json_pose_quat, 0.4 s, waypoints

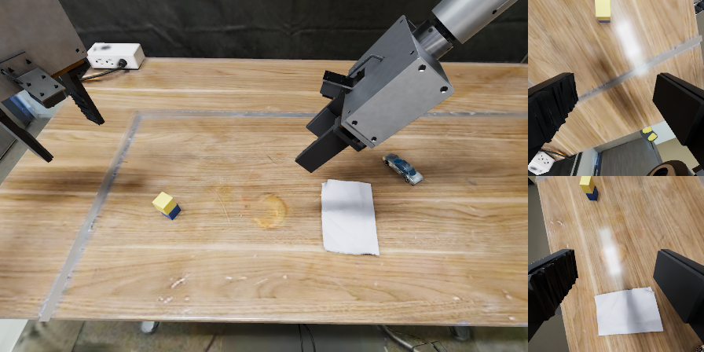R 589 -75 174, 1 52 -86, 95 -28 -16, 72. L 588 269 190, 0 0 -100, -88 48 0, 72. Base. Head 0 54. Camera 338 -3 437, 59 0 -81, 1 -100 1
{"right": {"position": [0.589, -0.075, 0.174], "rotation": [0.216, -0.784, -0.560, -0.161], "gripper": 0.072}, "left": {"position": [0.588, 0.269, 0.190], "rotation": [0.000, -0.508, 0.861, 0.002], "gripper": 0.072}, "base": [0.000, 0.000, 0.000], "head": [0.000, 0.951]}

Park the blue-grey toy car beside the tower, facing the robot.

{"left": {"position": [0.591, 0.284, 0.209], "rotation": [0.000, -0.508, 0.861, 0.001]}}
